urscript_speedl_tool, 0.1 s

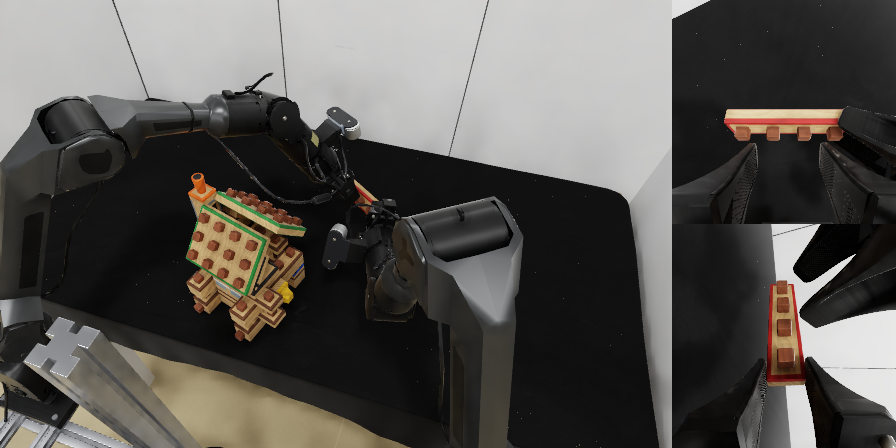R 72 623 532, -1 27 96, 15 -95 27, 31. L 14 599 576, 50 86 13, 52 -18 -84, 52. Camera 736, 0 77 63, 100 0 0

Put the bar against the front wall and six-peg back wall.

speedl(in_tool([0.000, 0.000, 0.000, 0.00, 0.00, 0.00]), a=5) # right
rq_move(255) # right
speedl(in_tool([0.002, 0.003, 0.034, -0.04, -0.04, 0.01]), a=5) # left
rq_move(122) # left
